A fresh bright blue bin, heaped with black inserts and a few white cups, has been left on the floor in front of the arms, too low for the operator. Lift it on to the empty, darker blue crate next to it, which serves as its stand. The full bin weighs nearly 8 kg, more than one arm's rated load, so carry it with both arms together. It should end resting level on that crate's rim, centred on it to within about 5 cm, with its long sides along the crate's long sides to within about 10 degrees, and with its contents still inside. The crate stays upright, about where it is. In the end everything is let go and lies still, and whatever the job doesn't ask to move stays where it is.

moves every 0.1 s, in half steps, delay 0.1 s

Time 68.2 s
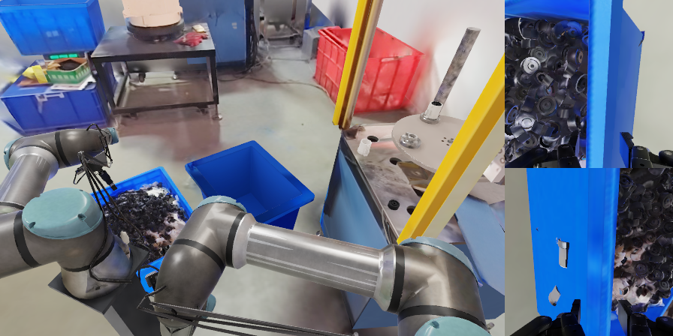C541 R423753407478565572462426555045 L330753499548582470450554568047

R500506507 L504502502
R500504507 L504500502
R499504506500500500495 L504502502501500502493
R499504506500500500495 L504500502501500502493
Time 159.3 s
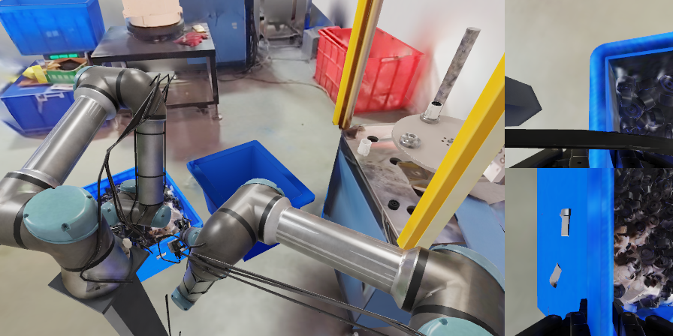C541 R427755434459571558460429558030 L385754404490594467445523580025

R490478500 L507502475
R488478501 L505502477
R488478501 L507502475
R488478501 L507502475
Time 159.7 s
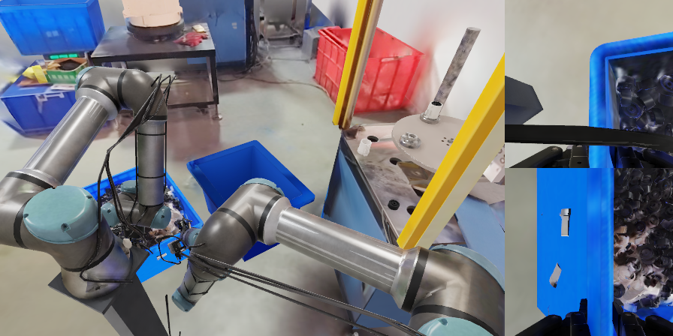C541 R427755433459570558460429558030 L386754403490594467445523580025

R488478501 L507502475
R488478501 L507502475
R488476501 L507502475
R490476503 L505502477
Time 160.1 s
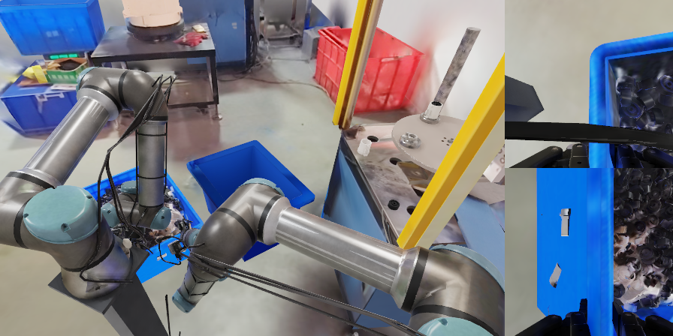C541 R428755432459570558460429558030 L386754403490594467445523580025

R490478503 L505502477
R488478504 L505502479
R486478505 L505502479
R487476507 L503502480
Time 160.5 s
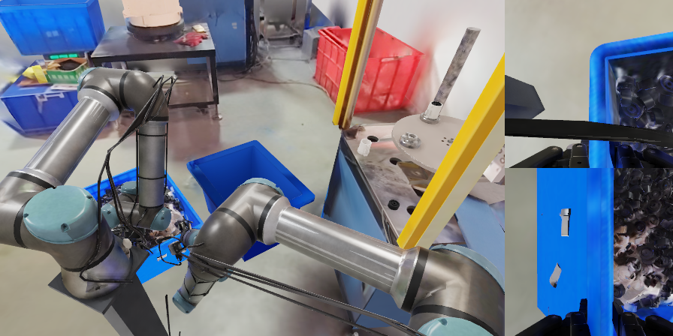C541 R428755432459571558460429558030 L386754402490594467445523580025

R487476507 L503502480
R487476507 L503502480
R486476508 L502502482
R486476508 L502502482
R486476508 L503502483
R486476508 L503502483
R486476508 L502502482
R486476508 L502502482
R486476508 L502502482
R486476508 L503502483
R486476508 L502502482
R486476505 L503502480
R486476505 L503502480
R488476504 L505502479
R488476504 L505502479
R490476503 L506502478
R490476503 L505502477
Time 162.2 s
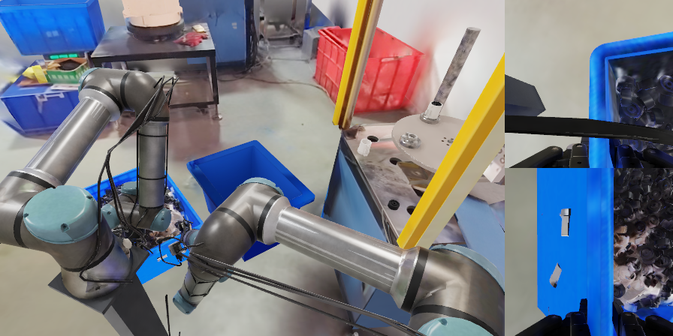C541 R428755431459571558460429558030 L387754401490594467445523580025

R490476500 L505502477
R490476500 L507502475
R492476499 L507502475
R492476499 L509502474
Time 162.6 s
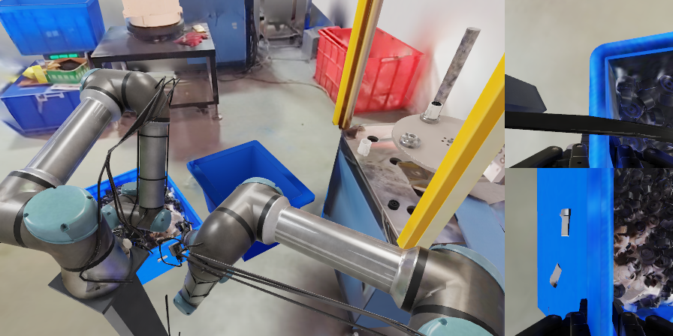C541 R429755430459571558460429558030 L387754401490594467445523580025

R492476499 L509502474
R492476499 L509502474
R493476497 L509502474
R493476497 L509502474
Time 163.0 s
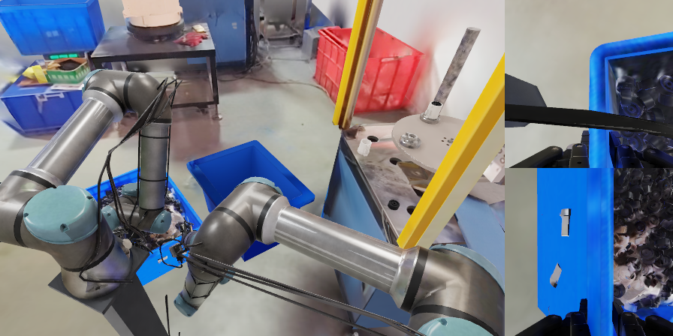C541 R429755429459571558460429558030 L388754400490594467445523580025

R492476496 L507500473
R492476496 L507500473
R493476497 L509500474
R493476497 L509502474
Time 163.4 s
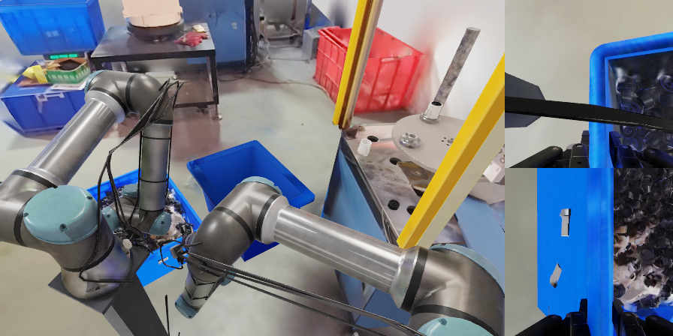C541 R430755428459571558460429558030 L388754398490594466445523580025

R493478497 L509502474
R493478497 L509502474
R492478496 L509502474
R492478496 L509502474
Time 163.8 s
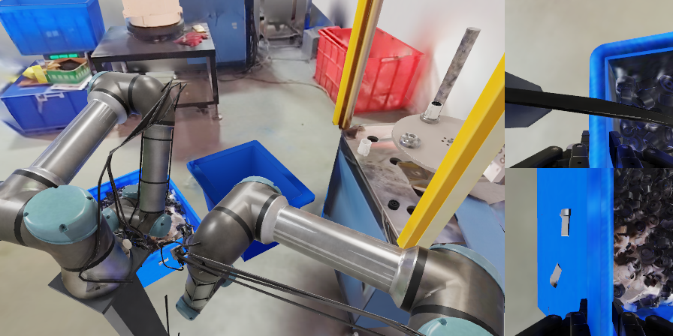C541 R431755427459571558460429558030 L389754397490594466445523580025

R492478496 L509502474
R492478496 L509502474
R492478499 L509502474
R490476500 L507500475
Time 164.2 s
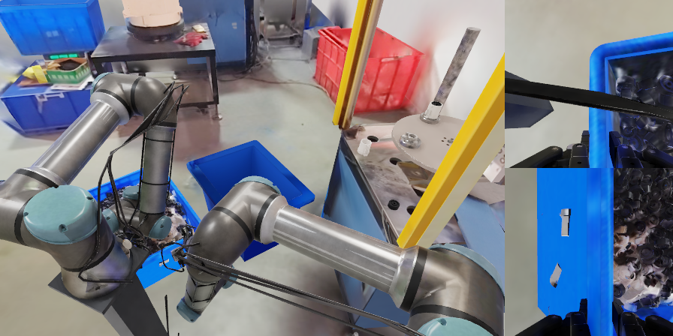C541 R432755425459571558460429558030 L390754396490594466445523580025

R490476500 L507500475
R490476500 L505500477496498501490
R490478500 L505500477
R490478500 L505502477
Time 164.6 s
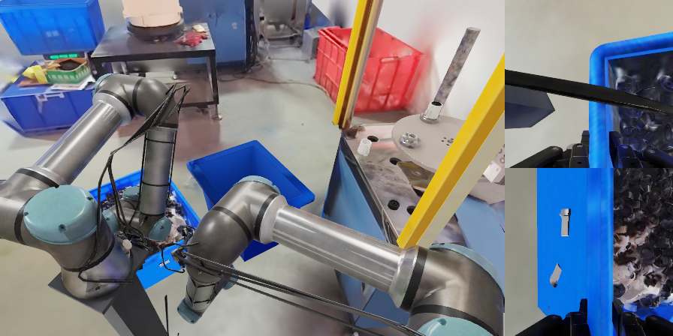C541 R432755424459571558460429558030 L391754395490594467445523580024

R490478500 L506502478
R490478500501498504490 L506502478
R490478503 L505502479
R490478503 L505502479
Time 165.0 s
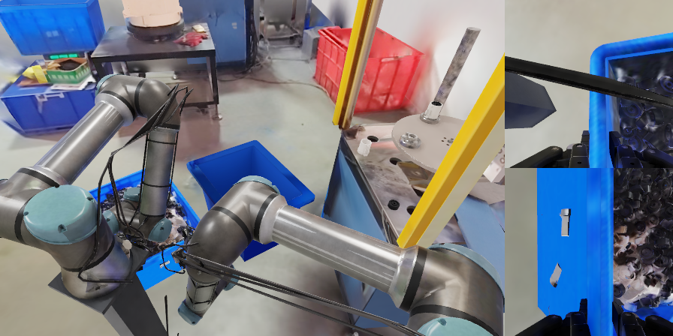C541 R433755423459571558460429558029 L391754394490594466444523580024

R500500500500500500490 L500500500500500500490
R500500500
R494500509
R494500509 L497500502
R494498509 L491500511
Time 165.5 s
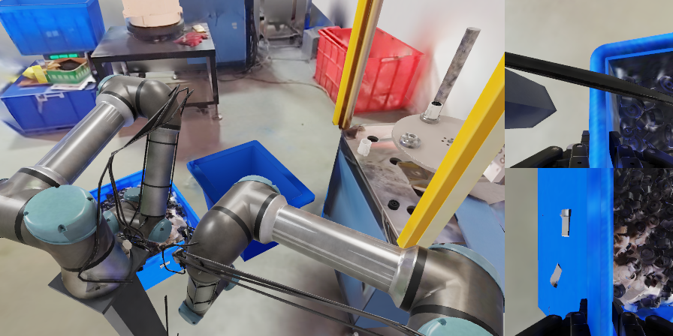C541 R433755423459571558460429558030 L391754394490594466444523580024

R495498506 L487500519
R492498516 L483500527
R492498516 L484502526
R489498523 L489502523
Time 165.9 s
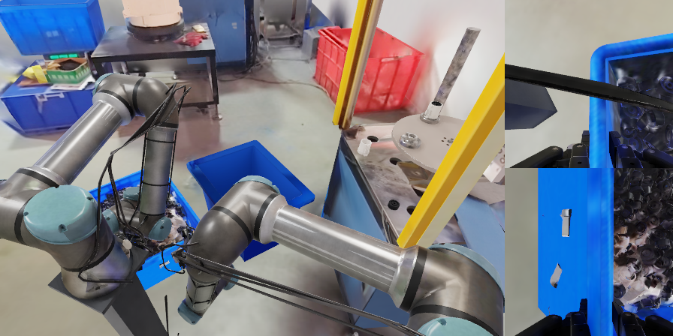C541 R432755424459571557460430558029 L390754394490593465444524579024

R488496528 L496502518
R484496533 L499502513
R479496540 L494502519
R475496547 L494502519
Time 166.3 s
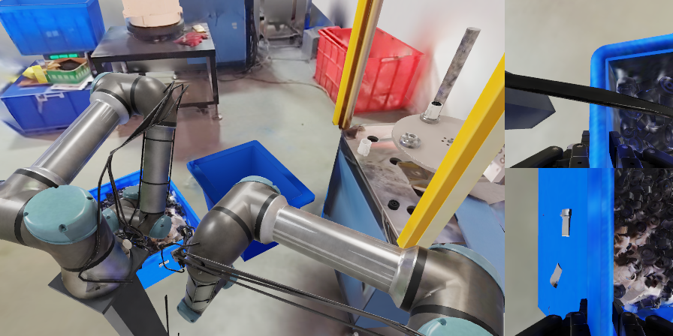C541 R432755425459571557460430558030 L390754395490593465444524579024

R471494555 L494502519
R471494555 L494502519
R475492550 L496502515
R475492550 L496502515
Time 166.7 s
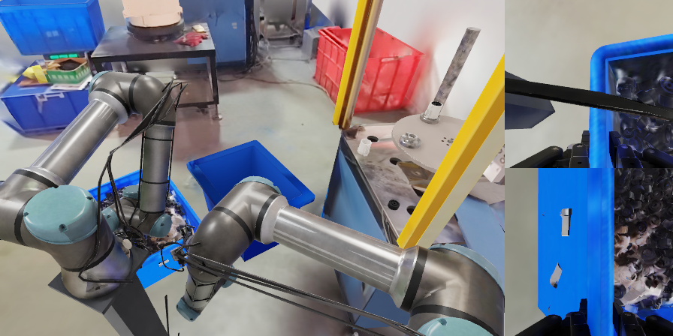C541 R431756426459571557460430559030 L389754396490593465444524579024

R475492550 L496502515
R475492547 L498502514
R478490545 L498502511
R478490545 L498502511
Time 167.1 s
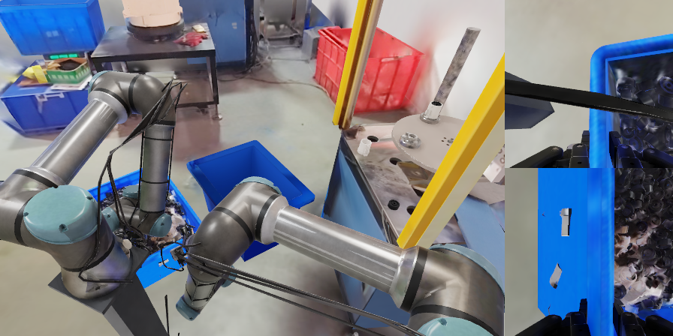C541 R431756426459571557459430559030 L389754396490593465444524579024

R479490542 L498502511
R477490544 L498502511
R477490544 L498502511
R479490542 L498502511
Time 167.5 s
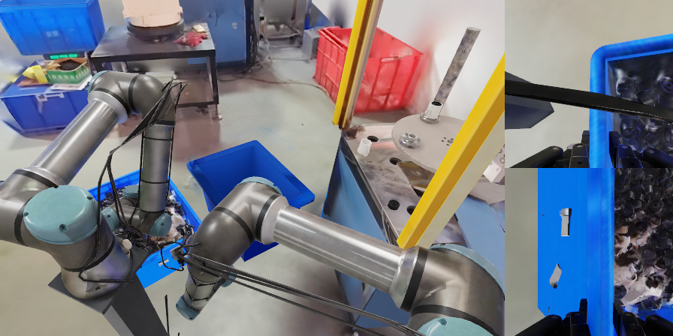C541 R431756426459571557460430559030 L389754396490593465444524579024

R479488542 L498504511
R477490546 L499504513
R476490549 L498504514
R477492546 L499504513
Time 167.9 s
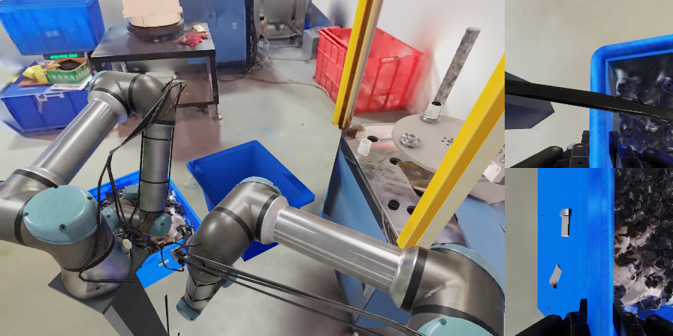C541 R431756426459571557460430559030 L389754396490593465444524579024

R480486541 L498504511
R480486541 L498504511
R479486542 L498504511
R479486542 L498504511
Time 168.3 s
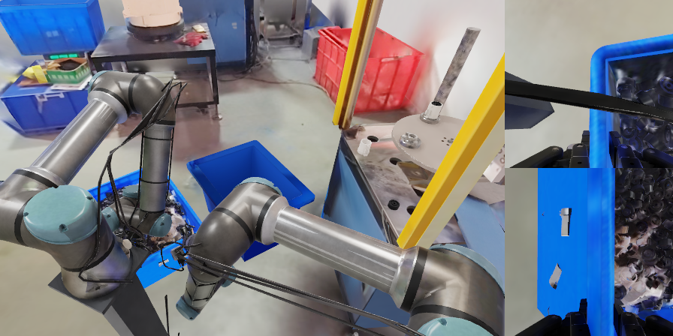C541 R431756426459571557460430559030 L389754396490593465444524579024

R480486541502502499514 L498502511503500500517
R500500500500500500509 L500500500500500500517
R500500500500500500509 L500500500500500500517
R497502502500500500510 L500502500500500500517
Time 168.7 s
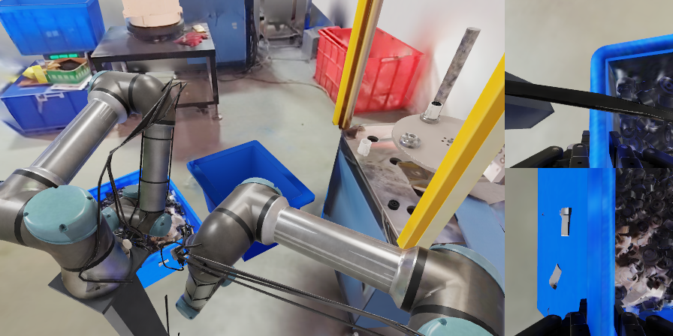C541 R430757427459571557459430559030 L389754396490593465444524579028

R495510506500500500510 L501512494500500500510
R496512505 L500512493
R500514503 L499512496
R501512502 L499510496
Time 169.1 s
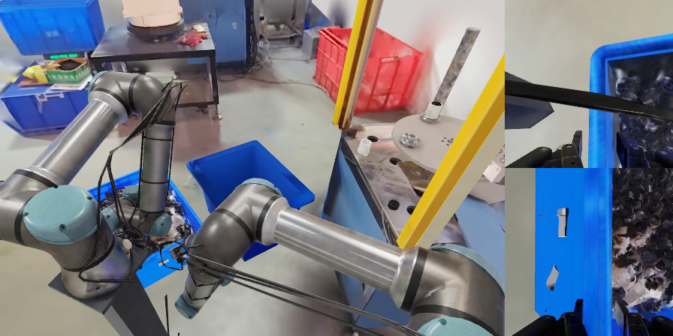C541 R429757428459571557460430558039 L389754396490593465444524580041

R503508500 L499506498
R504508499 L499504498
R504506499
R503506498
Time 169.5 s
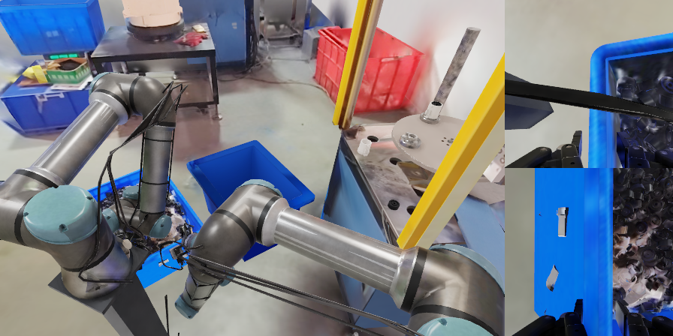C541 R429757428459571557460430558039 L389754396490593465444524580041

R505504497499500498506 L500502500500500500506
R505502497499500498506 L500498500500500500505
R505502494499500498510 L501496502500500500510
R505500494499500498510 L501496502500500500509
R504496495499500498509 L501494502500500500506
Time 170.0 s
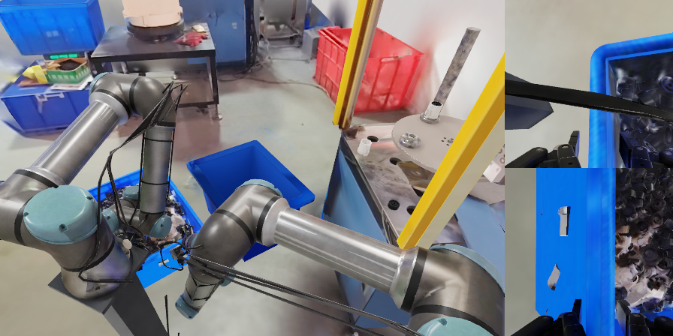C541 R430758428459571557459430559044 L389755396490593465444524580047

R502494496500500500506 L501492502500500500506
R504488492500500500507 L501484504500500500505
R508484487500500500505 L503478508500500500505
R512476482 L503468510
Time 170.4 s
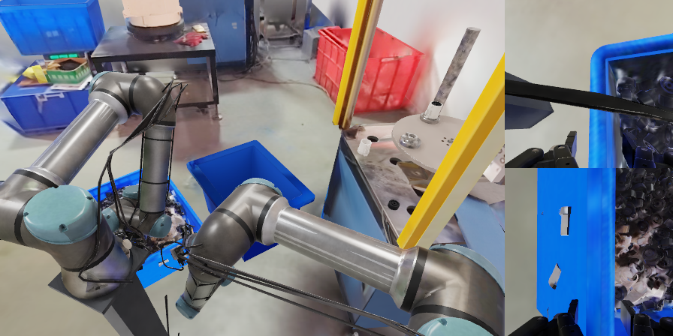C541 R430757427459571557459430559051 L389754396490593465444524580053

R514470478 L504462512
R514470478 L504462512
R513466481 L504458512
R510462483 L503456510
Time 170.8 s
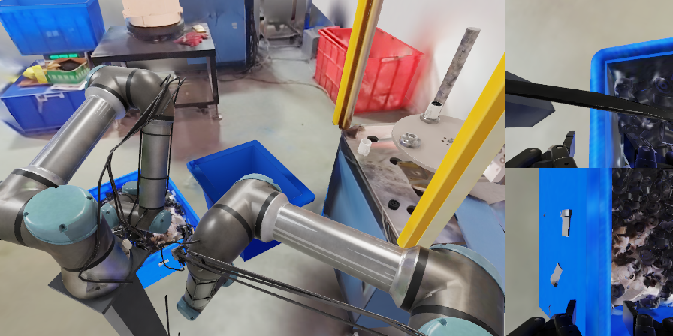C541 R432754425459571557459430559055 L390750397490593465444524580056

R508460484 L504454509
R508456487 L503452508
R506462488 L502456506
R506472491 L502468503
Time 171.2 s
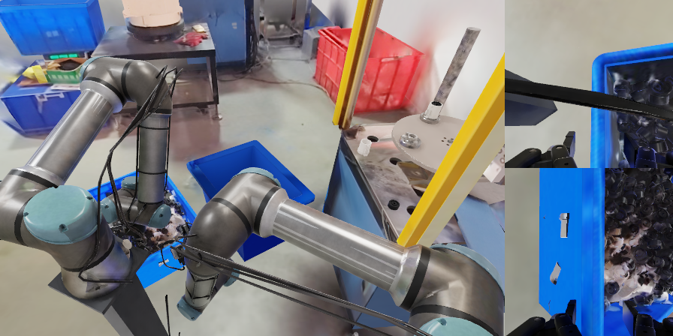C541 R433749423459571557459430559055 L390744399490593465444523580056

R503482493 L502480503
R502490496 L501488502
R500496497 L501494502
hold
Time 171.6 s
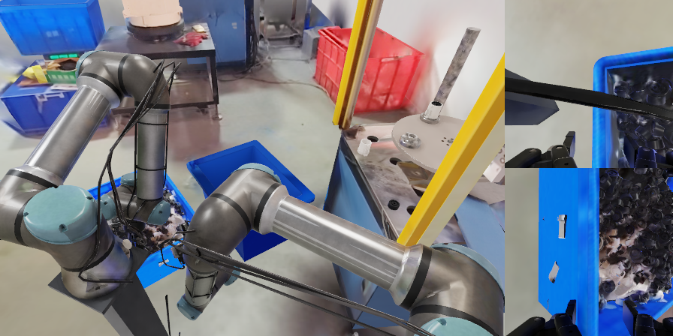C541 R433746423459571557459430559055 L390741399490593465444523580056

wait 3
R500498497 L498486501
L498476504
R500498497 L496466505
R500498497 L496458505
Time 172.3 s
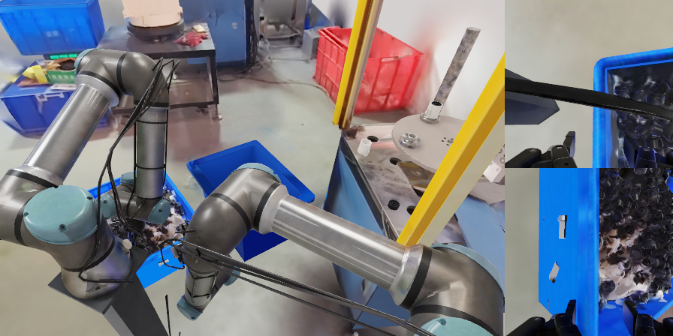C541 R433746422459571557459430559055 L390740399490593465444524580056

R500496497 L495454506
R500496497 L495452506
L495454506
R502498499 L491464514500500500533
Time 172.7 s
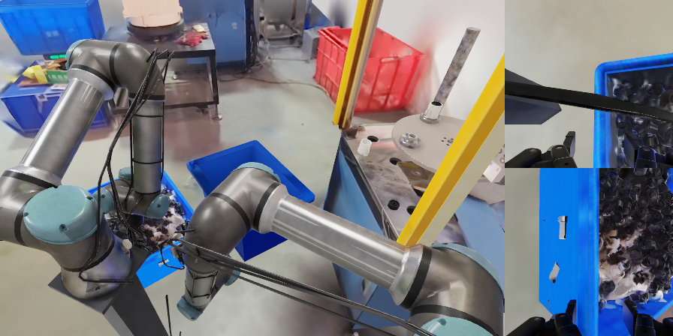C541 R434746422459572557459430559055 L390735400490593465444524580056

L487472524500498497533
R502498499 L483480532500498497533
L481484538502498496532
L479486542502498496517
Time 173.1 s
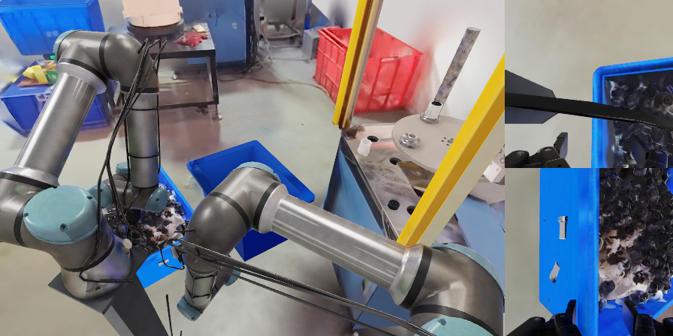C541 R434746422459572557459430559055 L388731402491593465444524579078

R502498499 L477486544
L475488545502498496500
R502498499 L475488545
L481492536
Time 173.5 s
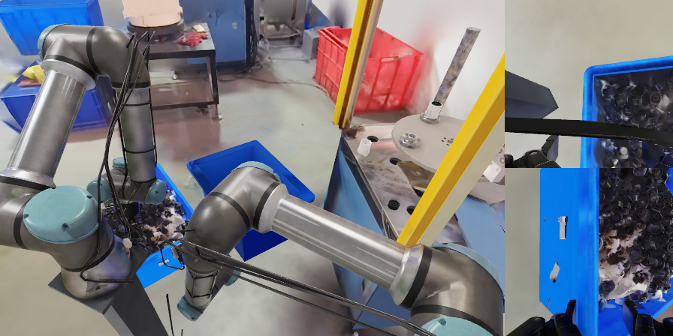C541 R434745422459572557459430559055 L386729407493594466444524579088

L481492536502498496500
R502498499 L482492537
L479492540504498495500
L479492542503498493500
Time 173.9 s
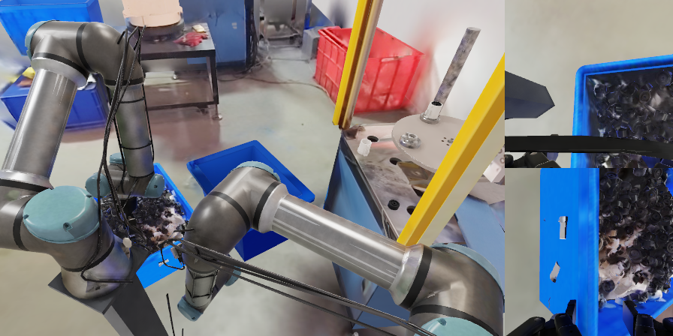C541 R434745421459572557459430559055 L384728411494594466443525579088

R502498499 L478494545503498493500
L478494545503498493500
R502498499 L477494546
L477492546
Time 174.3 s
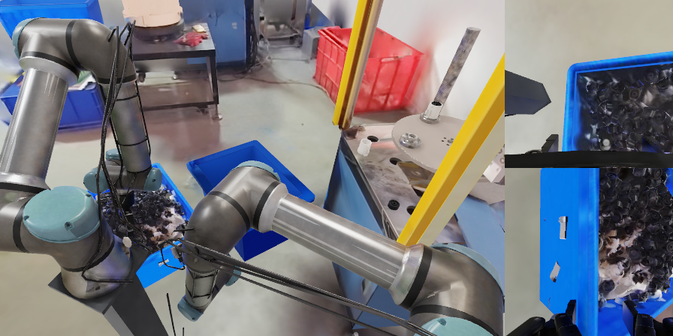C541 R434745421459572557459430559055 L381727416497594467443526578088

L481494536
R497498495500500500532 L481494536502498496500
R491500491500500500532 L481496536
R487500489500500500532 L479496540504498495500
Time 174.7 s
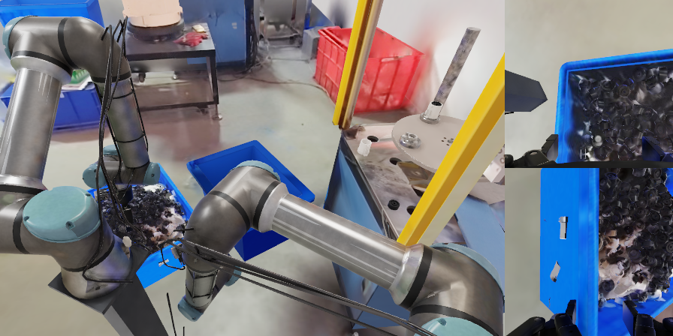C541 R434745421459572557459430559055 L379726421498595467443526578088

R485500486500500500532 L479496542
R485500486500500500523 L478496545504498495500
R484502484500500500508 L477496546
R484502484 L477496546502498496500
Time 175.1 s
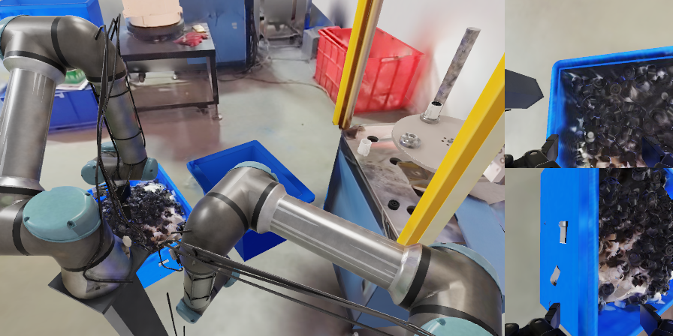C541 R433744419459571557459430559087 L377726425500595469443526578088

R484502484 L477496546502498496500
R486502488 L482496537
R487502489 L482496537502498496500
R486502488 L481498538
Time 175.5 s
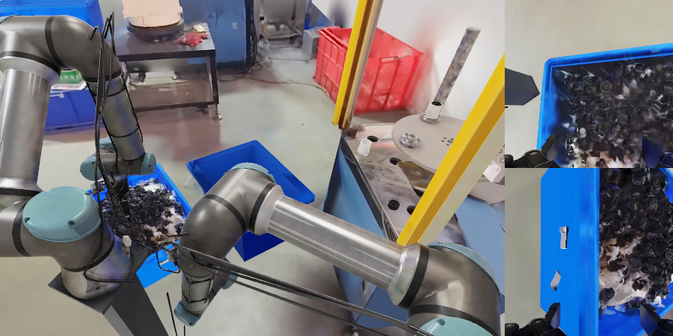C541 R431744418459571557459430559087 L374725430502595469443527578088

R486502488 L480498541502498496500
R483502487 L477498544503498493500
R482502486 L475498545503498493500
R482502486 L475500545503498493500
